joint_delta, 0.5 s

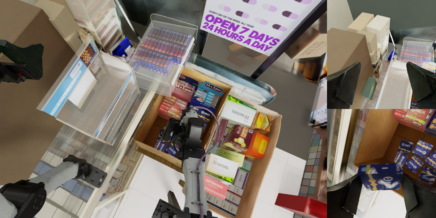R joints 17 91 48 -9 -25 12, 319 -50 388, 41 57 -71, 35 -82 -45, 69. L joints 17 71 125 -59 -3 0, 255 314 875, 94 33 -8, 33 -94 0, 87. Camera 159 -87 1228, 27 13 -95, 43 -90 0

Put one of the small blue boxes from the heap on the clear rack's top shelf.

R492421533582328378496
